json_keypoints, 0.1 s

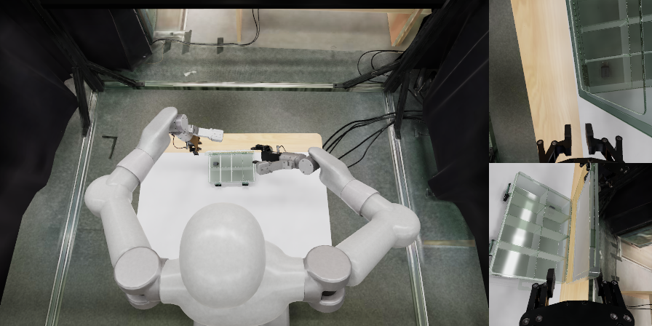R 470 -67 130, 33 76 -57, 78 12 61, 50. L 529 172 93, 7 -20 -98, -99 6 -9, 18. Camera 2 -37 1374, 33 1 -94, 0 -100 -1
{"right": {"points": [430.5, -157.5, 197.8, 442.2, -70.7, 108.7, 497.0, -62.5, 151.3]}, "left": {"points": [520.1, 196.2, 210.5, 509.9, 173.3, 91.6, 547.8, 170.9, 95.0]}}

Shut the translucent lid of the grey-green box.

{"right": {"points": [401.3, -166.2, 157.9, 420.4, -72.9, 76.8, 472.0, -68.6, 124.5]}, "left": {"points": [530.6, 192.3, 208.1, 521.3, 169.2, 89.2, 559.6, 167.1, 92.8]}}
